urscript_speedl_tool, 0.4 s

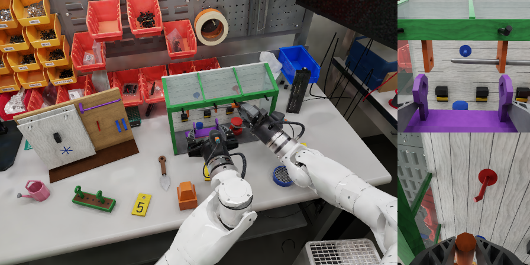R 106 599 681, -65 -28 70, -6 94 32, 17. L 2 620 595, -20 15 97, 98 0 20, 77. Camera 774, -3 73 69, 100 3 0

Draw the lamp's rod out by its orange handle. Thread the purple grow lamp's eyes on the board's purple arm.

speedl(in_tool([-0.024, -0.001, 0.014, 0.00, 0.00, 0.00]), a=5) # right
rq_move(255) # right
speedl(in_tool([0.000, 0.000, 0.000, 0.00, 0.00, 0.00]), a=5) # left
rq_move(143) # left
